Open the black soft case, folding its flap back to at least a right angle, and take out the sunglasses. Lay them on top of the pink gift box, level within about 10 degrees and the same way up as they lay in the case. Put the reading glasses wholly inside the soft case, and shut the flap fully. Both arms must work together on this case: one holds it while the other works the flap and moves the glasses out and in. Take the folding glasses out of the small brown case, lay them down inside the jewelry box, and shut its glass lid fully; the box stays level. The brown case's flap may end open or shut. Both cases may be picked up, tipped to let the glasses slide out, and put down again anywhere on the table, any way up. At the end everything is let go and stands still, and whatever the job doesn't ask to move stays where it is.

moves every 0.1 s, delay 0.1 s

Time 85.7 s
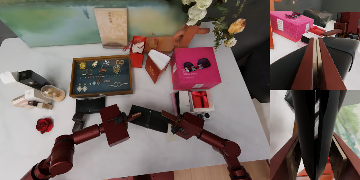C571 R529635267412509547507405531025e617636167 L504625266592518535539476411000e392630186

L478485499501498501500
R493504497503498495490 L472488502503496502514
R487508494504497491490 L468492504504495503510
R478514489506496484490 L465497507506493504515
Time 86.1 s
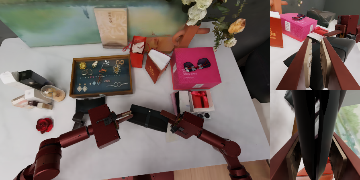C571 R526635267412512546502404529025e618636169 L492621267589519541544481412011e386629182

R469519486508494478490e508499521 L461501509507491505513
R466521485510493476490e499500524 L460502509507490505516
R467520485510493476490 L459502509507490505513
R472520487508495480490 L465502508506492505512
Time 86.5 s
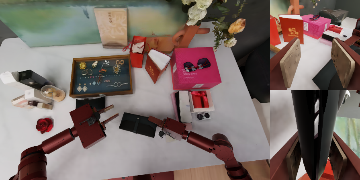C571 R513645261417537541466407516025e617637175 L475621271581521555557494418036e380627174

R476518489507496484490 L471502507505493504509
R485518492504497490490 L481501504503495502505
R493516495501499497490 L489501502501498501500
R497513497500500499514 L495500502
